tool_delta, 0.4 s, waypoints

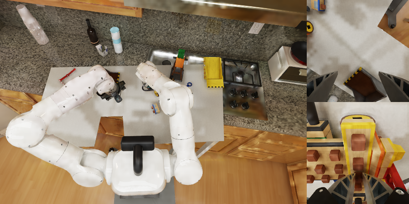R 95 979 681, 38 87 32, -62 -1 78, 13. L -191 860 530, 4 94 33, -81 22 -54, 66. Camera 1085, 2 88 48, 100 -2 0

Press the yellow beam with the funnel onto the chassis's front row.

R499498500500500501519 L500500500500500500501
